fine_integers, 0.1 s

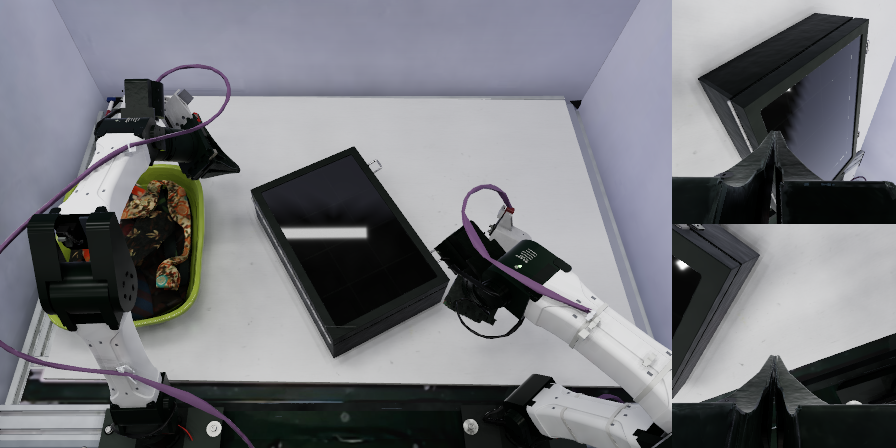R 172 -199 140, 41 -10 -90, -48 -87 -12, 0. L 443 204 172, 47 -57 -68, 16 -70 70, 0. Camera -162 12 949, 52 0 -85, -1 -100 0
17208,-19924,14013,-29513,7990,-6837,0,44277,20360,17227,23316,4280,5128,0

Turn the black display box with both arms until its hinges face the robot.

17312,-19712,13906,-29327,8090,-7067,56,44524,20029,16898,23286,4213,4935,0
